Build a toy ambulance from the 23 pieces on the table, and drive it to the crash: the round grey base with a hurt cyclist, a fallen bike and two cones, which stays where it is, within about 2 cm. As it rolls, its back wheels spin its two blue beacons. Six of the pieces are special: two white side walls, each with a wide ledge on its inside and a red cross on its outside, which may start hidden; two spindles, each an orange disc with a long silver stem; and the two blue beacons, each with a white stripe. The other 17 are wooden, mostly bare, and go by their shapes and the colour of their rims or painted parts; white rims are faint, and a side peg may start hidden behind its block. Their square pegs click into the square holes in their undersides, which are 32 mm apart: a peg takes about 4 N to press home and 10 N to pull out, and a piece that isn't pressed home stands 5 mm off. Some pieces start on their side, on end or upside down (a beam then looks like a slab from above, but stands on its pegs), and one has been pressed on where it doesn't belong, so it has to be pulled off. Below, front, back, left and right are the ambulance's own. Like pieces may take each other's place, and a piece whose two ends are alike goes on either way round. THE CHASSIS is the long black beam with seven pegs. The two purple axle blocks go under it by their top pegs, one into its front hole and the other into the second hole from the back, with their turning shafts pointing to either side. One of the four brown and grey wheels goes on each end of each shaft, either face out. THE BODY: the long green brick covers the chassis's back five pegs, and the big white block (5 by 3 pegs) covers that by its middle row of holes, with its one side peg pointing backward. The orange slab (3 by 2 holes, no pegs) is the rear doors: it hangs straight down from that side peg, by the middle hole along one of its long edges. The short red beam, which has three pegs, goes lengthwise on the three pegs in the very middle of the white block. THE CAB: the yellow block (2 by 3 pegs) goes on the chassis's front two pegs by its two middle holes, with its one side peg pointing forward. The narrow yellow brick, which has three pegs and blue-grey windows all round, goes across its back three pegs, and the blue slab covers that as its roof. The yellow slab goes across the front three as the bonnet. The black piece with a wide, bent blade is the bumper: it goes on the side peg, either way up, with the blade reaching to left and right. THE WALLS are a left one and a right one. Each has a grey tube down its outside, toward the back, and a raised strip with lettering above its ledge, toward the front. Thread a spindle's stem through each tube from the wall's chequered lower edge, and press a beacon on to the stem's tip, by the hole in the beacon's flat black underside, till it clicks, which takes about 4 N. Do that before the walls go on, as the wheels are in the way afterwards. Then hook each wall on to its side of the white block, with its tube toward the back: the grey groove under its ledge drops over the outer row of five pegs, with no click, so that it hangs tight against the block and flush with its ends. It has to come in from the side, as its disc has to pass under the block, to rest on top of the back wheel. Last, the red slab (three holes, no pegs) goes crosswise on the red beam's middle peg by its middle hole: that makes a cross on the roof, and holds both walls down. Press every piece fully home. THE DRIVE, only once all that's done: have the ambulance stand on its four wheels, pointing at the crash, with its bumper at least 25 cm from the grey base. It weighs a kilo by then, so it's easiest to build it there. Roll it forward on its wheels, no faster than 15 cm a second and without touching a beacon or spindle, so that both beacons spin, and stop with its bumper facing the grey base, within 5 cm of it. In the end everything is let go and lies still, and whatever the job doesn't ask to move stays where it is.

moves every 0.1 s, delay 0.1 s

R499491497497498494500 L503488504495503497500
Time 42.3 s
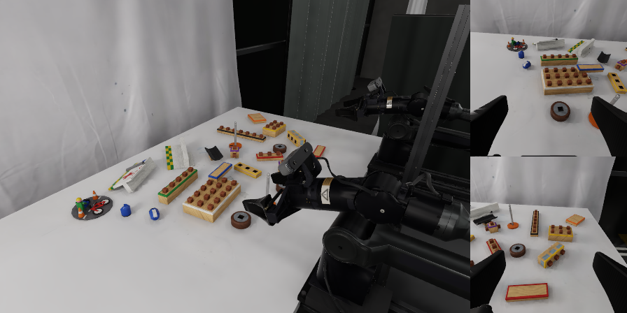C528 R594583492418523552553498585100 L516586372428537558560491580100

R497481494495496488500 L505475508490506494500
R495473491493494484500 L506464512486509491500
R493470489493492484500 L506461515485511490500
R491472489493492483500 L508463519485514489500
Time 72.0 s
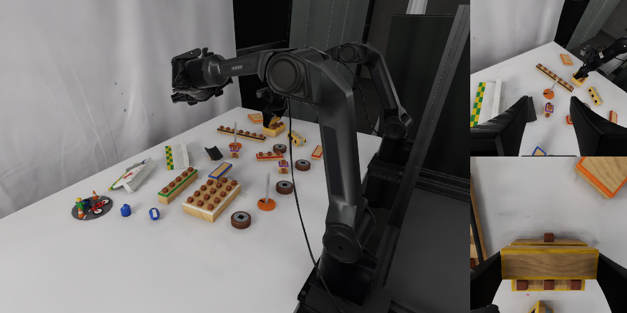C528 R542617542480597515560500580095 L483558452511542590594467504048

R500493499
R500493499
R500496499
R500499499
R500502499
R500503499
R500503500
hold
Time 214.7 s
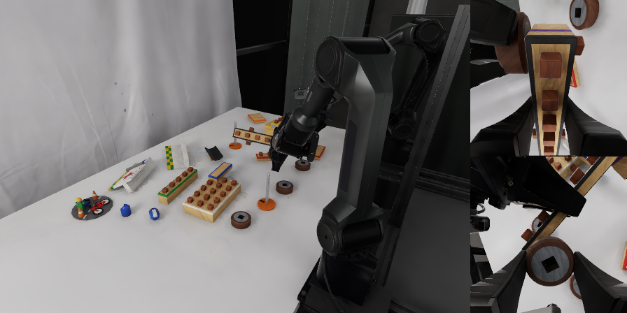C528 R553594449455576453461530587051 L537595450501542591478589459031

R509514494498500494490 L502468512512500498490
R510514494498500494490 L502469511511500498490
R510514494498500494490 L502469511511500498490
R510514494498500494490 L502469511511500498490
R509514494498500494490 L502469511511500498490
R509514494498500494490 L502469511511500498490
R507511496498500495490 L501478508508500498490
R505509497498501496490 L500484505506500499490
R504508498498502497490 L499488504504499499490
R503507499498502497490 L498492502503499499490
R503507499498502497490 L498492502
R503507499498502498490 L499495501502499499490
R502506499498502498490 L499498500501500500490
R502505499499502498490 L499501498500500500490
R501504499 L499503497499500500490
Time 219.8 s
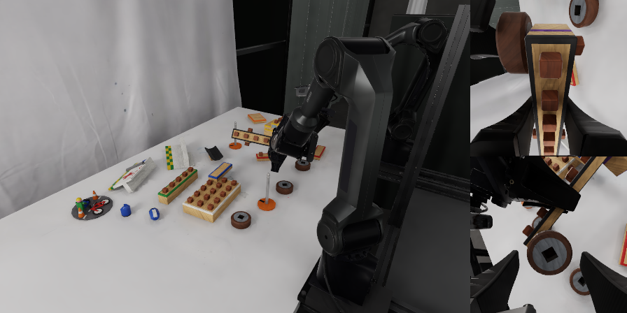C528 R555591450454576453463532587069 L536596449500543590479588458031

R504492498505488499500 L478484497501491500490
R500501494506488499500 L471482495501487498490
R496509489507487499500 L465480492501485497490
R494512488508486500500 L462479490501483497490
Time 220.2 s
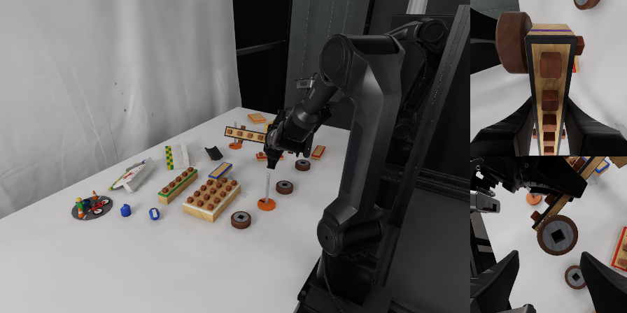C528 R555588450461579453452526584069 L529591447489544589484588455031

R493513487509484500500 L460479487501482496490
R491514486509483500500 L460479485501481494490
R492513488508485500500 L465482486501483495490
R492514487509484500500 L465482483501483494490
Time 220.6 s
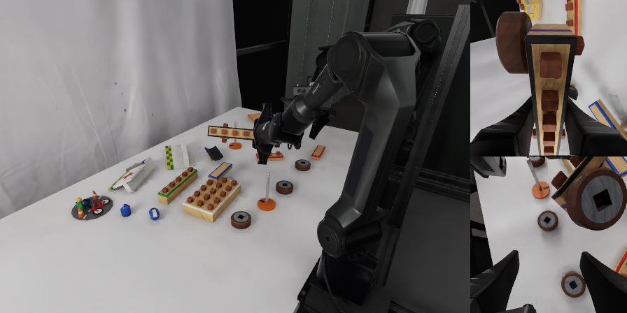C528 R553591446468582453440520577069 L518586443476545586494588453031

R492514486510483500500 L464482480501482493490
R493512488508485500500 L468484483501484494490
R493513487509484500500 L469483480502483492490
R492515485510482500500 L468483477502481491490
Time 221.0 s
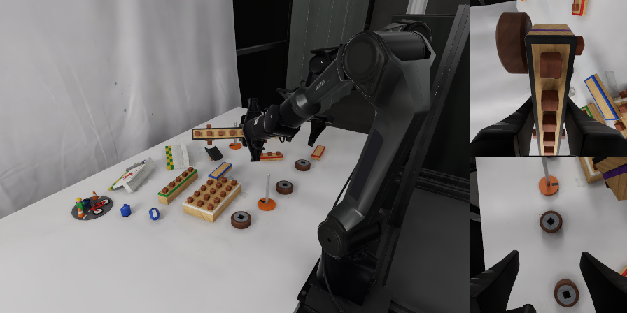C528 R551595442475586456428513568069 L508582437464547580507587452031

R493513488508485500500 L474485481502484492490
R493514487509483499500 L474486478503483491490
R492515485510481499500 L473485474503482490490
R491517483512479499500 L471484468504479488490
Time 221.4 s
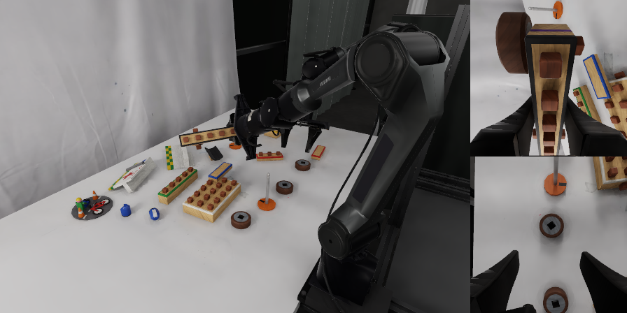C528 R547599438482591462416506554069 L499578429453551572525586456031

R491519481512477499500 L472484466504478487490
R491520482512477499500 L477486466505479485490
R491520482513477499500 L481487466505480484490
R493529485510483500500 L485488467506481484490
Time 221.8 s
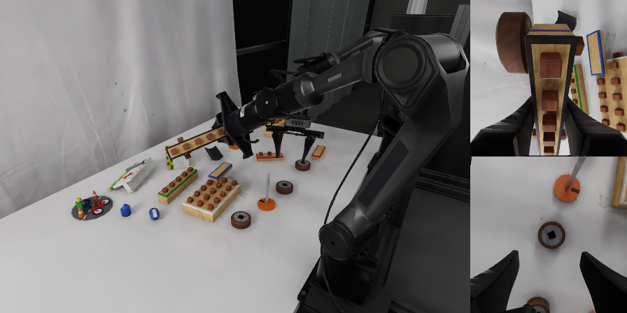C528 R543604433490595469406501535069 L492575420446556563545582465031

R495538488507488500500 L489489469506483485490
R497532493504493500500 L493491479505488489490
R497520497502496500500 L495491479506488488490
R500510499 L496491477507486486490
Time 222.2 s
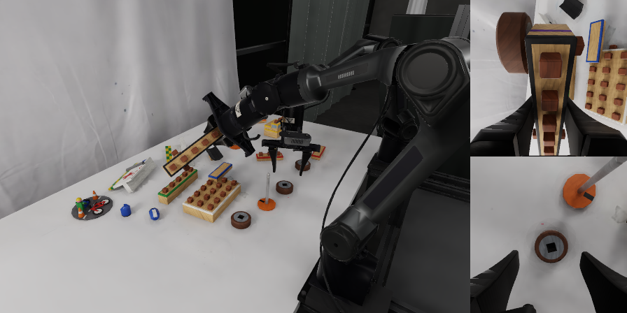C528 R542613429494597475403500523069 L489572410445562556563574479031

R502506499 L499490474508485484490
R502505499 L501491473509484483490
R502505499 L505492475511484483490
R502505499 L507492476511484482490
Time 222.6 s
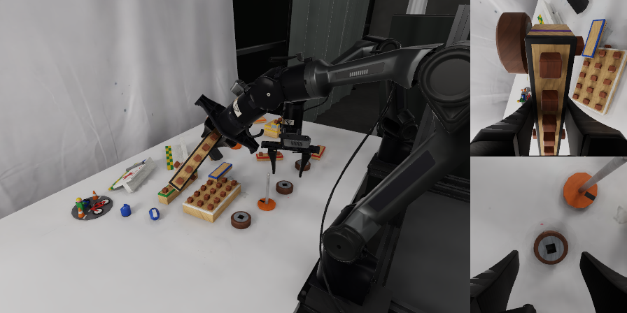C528 R542614429494597475403500522069 L490570401448568552578563496031

R501504499 L510492478512485482490
R501503500 L511493479512486481490
R501502500 L514493482513487481490
L516493484514487481490
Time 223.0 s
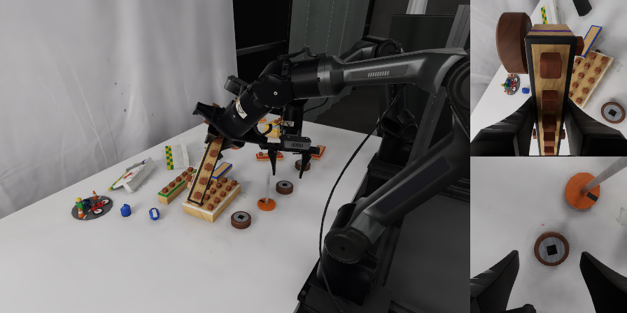C528 R542614429495597475402500521069 L492569395452571551587548513031

L518493486514488482490
L520494487515488482490
L522496490514490482490
L522498494513491483490
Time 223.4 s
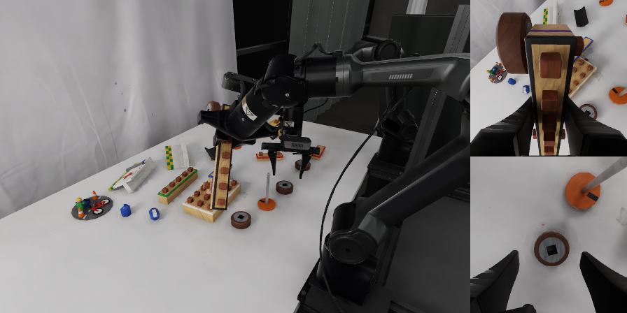C528 R542615429495597475402500521069 L498566389459572557591526533031

L520499496511493485490
L517501498510494488490
L514502499508496490490
L512503500507496491490
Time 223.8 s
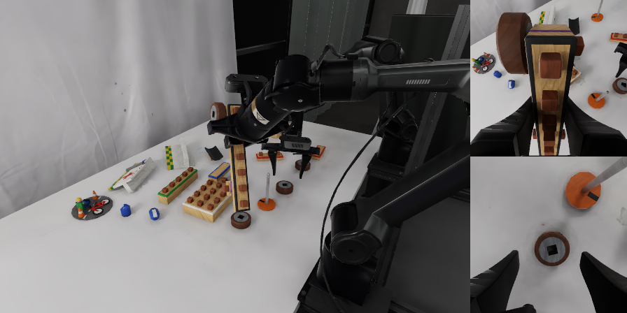C528 R542615429495597475402500521069 L504566388464570561591511540031

L511503500506496492490
L511503499506496492490
L511503499506497492490
L508502500505498493490
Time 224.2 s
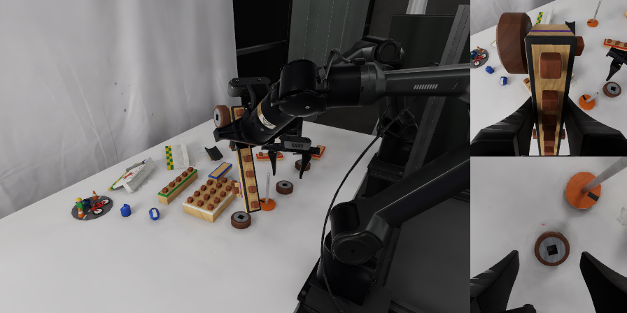C528 R542615429495597475402500521069 L506567387466569563590504544031

L505501501504499495490
L503500501502499497490
L502500501
L502500501
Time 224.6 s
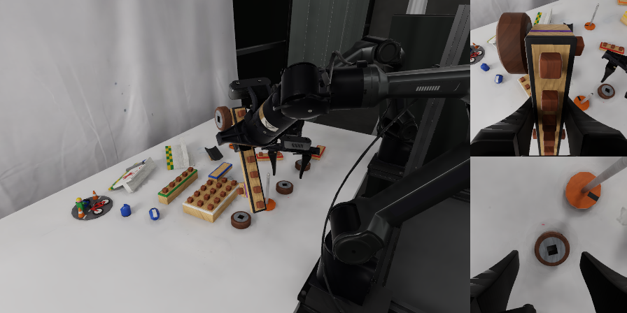C528 R542615429495597475402500521069 L507567387467569565589500545031

hold
hold
hold
hold
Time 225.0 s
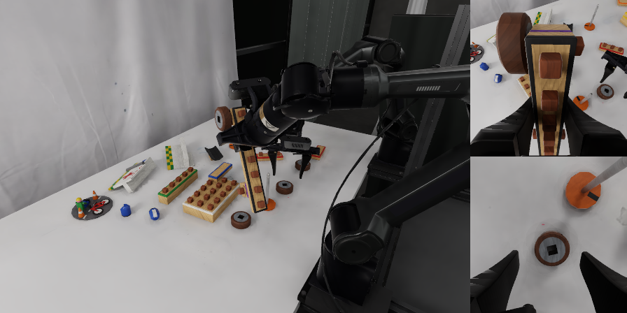C528 R542615429495597475402500521069 L508567387468569565589499545031

hold
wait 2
R500507499
R500514498
R499519498
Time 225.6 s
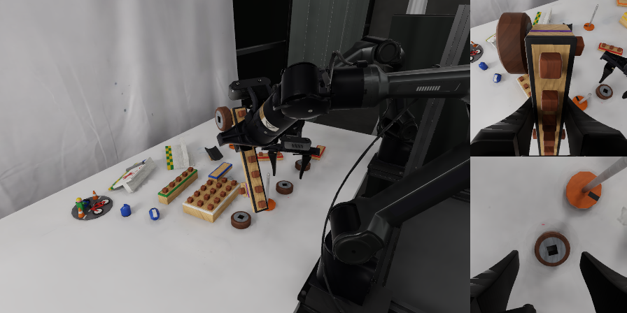C528 R542616429495597476402500521069 L508567387468569565589498545031

R497518498
R497515498
R497509498
R498507497
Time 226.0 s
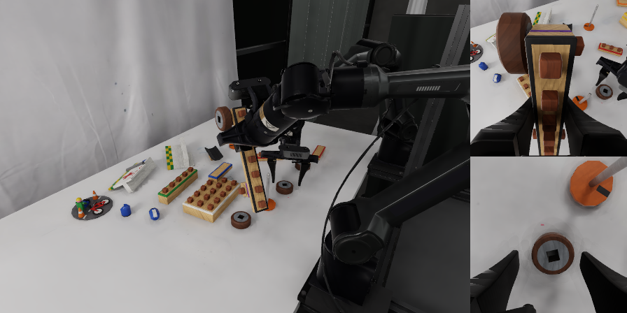C528 R542622429495597477402500521069 L508567387468569565589498545031

R499506497
R499507497
R499508496
R499509496
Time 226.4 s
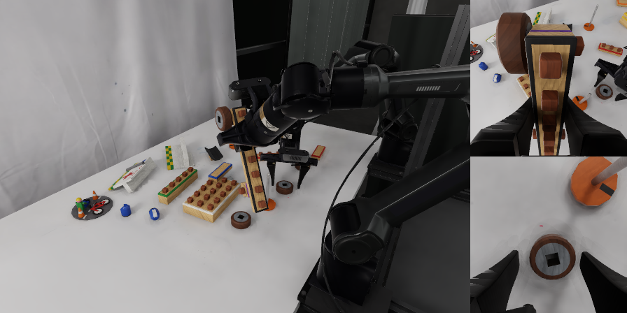C528 R542624429495597477402500521069 L508567387468569565589498545031

R499506497
R499503497
R499500497
R500499498
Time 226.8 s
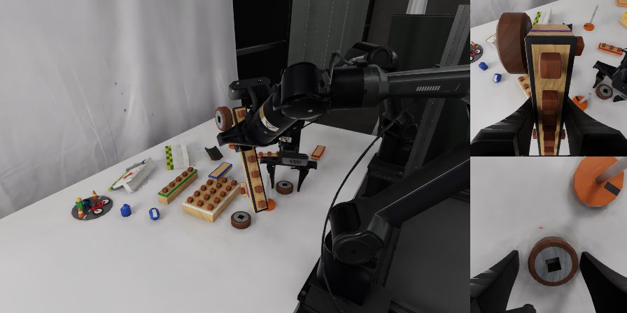C528 R542626429495597477402500520069 L508567387468569565589498545031

R499499498
R499499498
R499499498
hold
hold
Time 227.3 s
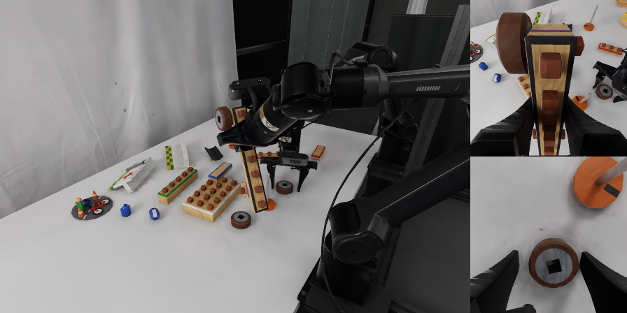C528 R542626428495597476402500521069 L508567387468569565589498545031

R500500500500500501460
R500500500500500501460
R500500500500500501460
R500499500500500500460
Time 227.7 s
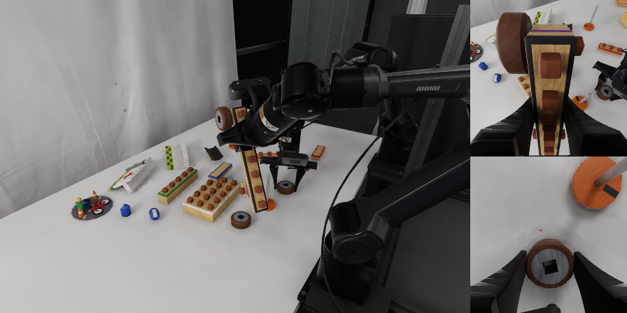C528 R541626428495597476402500521051 L508567387468569565589498545031

R500500500500500500460
R500500500500500500460
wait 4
R501486501 L492508500494503505490
R501472502500501499490 L483515501488505509490
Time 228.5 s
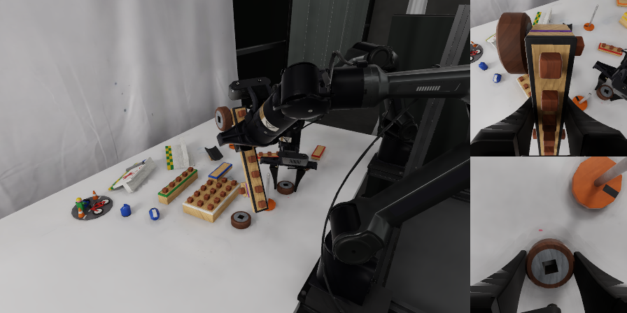C528 R541626428494597476402500521051 L508567387468569565589499545031

R497465507498508499490 L475519501484507514490
R492462512497515498490 L470521501482508517490
R487467518496521498490 L471519504483509519490
R486472520496523498490 L473517507484510519490
